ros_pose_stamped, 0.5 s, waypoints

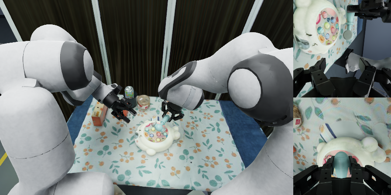R 469 -67 118, 5 31 -95, -53 -80 -29, 28. L 414 124 176, -40 -78 -48, -10 -49 87, 68. Camera -134 37 822, 73 1 -68, 3 -100 1
right_pose: {position: {x: 0.4695, y: -0.0672, z: 0.1177}, orientation: {x: -0.947, y: 0.279, z: 0.021, w: 0.157}}
right_gripper: {position: 0.0279}
left_pose: {position: {x: 0.4142, y: 0.1239, z: 0.1759}, orientation: {x: 0.849, y: -0.144, z: -0.153, w: 0.484}}
left_gripper: {position: 0.0681}

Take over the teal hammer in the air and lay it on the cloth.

right_pose: {position: {x: 0.4541, y: -0.1348, z: 0.1152}, orientation: {x: -0.955, y: 0.272, z: 0.030, w: 0.112}}
right_gripper: {position: 0.0000}
left_pose: {position: {x: 0.4263, y: 0.1501, z: 0.1980}, orientation: {x: 0.845, y: -0.148, z: -0.161, w: 0.489}}
left_gripper: {position: 0.0677}
